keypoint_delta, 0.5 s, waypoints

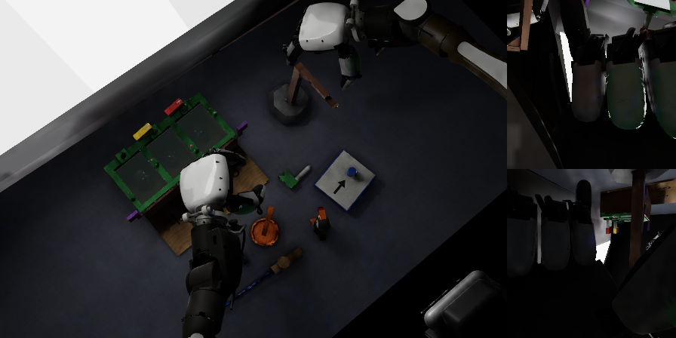R 133 1155 469, -24 78 -58, 89 -7 -46, 95, tips 25 134 70, 27 12 78, 19 75 5, 35 73 -7, 50 72 -24. L -4 1101 241, 79 33 52, -55 -1 83, 42, tips 38 -112 66, 38 -45 70, 19 -76 8, 34 -74 -5, 46 -74 -24. Camera 1218, 0 97 22, 100 0 0

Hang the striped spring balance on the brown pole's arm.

R500500500500500500500500500 L450535366487581453479566436t500500500i500500500
